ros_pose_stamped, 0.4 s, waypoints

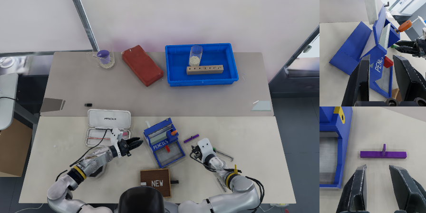R 286 -222 51, 72 36 -59, 44 -90 -1, 25. L 308 24 125, 42 -87 -27, -61 -49 63, 26. Camera 36 -45 1039, 42 -3 -91, -7 -100 0
right_pose: {position: {x: 0.2856, y: -0.2224, z: 0.0505}, orientation: {x: -0.870, y: -0.196, z: -0.440, w: 0.108}}
right_gripper: {position: 0.0255}
left_pose: {position: {x: 0.3084, y: 0.0243, z: 0.1251}, orientation: {x: 0.779, y: -0.164, z: 0.369, w: 0.480}}
left_gripper: {position: 0.0260}

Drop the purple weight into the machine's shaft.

right_pose: {position: {x: 0.2938, y: -0.2310, z: 0.0549}, orientation: {x: -0.869, y: -0.177, z: -0.452, w: 0.092}}
right_gripper: {position: 0.0257}
left_pose: {position: {x: 0.3477, y: 0.0255, z: 0.1474}, orientation: {x: 0.776, y: -0.052, z: 0.382, w: 0.500}}
left_gripper: {position: 0.0264}
